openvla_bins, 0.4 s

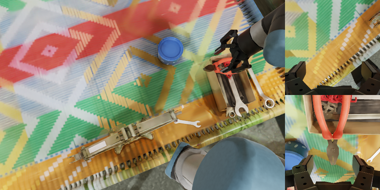R 276 -119 768, -40 32 86, 24 94 -24, 60. L -411 179 557, 2 25 97, 94 34 -10, 85. Camera 888, 0 -24 -97

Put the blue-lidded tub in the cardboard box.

128 127 126 128 128 128 180 128 128 128 128 128 128 255
